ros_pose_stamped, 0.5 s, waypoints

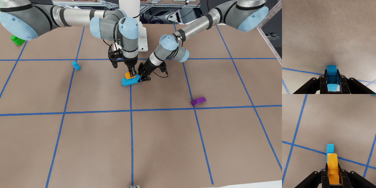R 394 -3 98, 0 0 -100, -97 -26 0, 31. L 387 47 24, 13 -49 -86, 97 25 0, 32. Camera 805 4 703, -41 7 -91, 6 100 5
right_pose: {position: {x: 0.3936, y: -0.0029, z: 0.0976}, orientation: {x: 0.793, y: -0.609, z: 0.000, w: 0.002}}
right_gripper: {position: 0.0314}
left_pose: {position: {x: 0.3871, y: 0.0470, z: 0.0238}, orientation: {x: 0.592, y: 0.762, z: -0.160, w: 0.207}}
left_gripper: {position: 0.0317}

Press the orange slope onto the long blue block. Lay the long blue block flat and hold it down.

right_pose: {position: {x: 0.3959, y: 0.0003, z: 0.0938}, orientation: {x: 0.789, y: -0.614, z: 0.000, w: 0.002}}
right_gripper: {position: 0.0153}
left_pose: {position: {x: 0.3862, y: 0.0488, z: 0.0219}, orientation: {x: 0.591, y: 0.764, z: -0.159, w: 0.204}}
left_gripper: {position: 0.0149}
